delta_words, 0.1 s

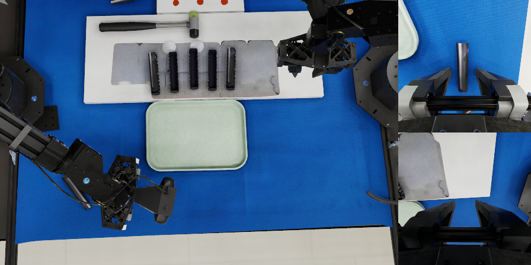R 235 830 298, 0 100 -4, 100 -1 -4, 36. L -168 913 31, -1 100 1, -17 1 -99, 42. Camera 925, 0 98 19, 100 0 0

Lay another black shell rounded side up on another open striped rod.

R right 0 close 1 L right 1 up 1 near 1 tipaway 0 close 34
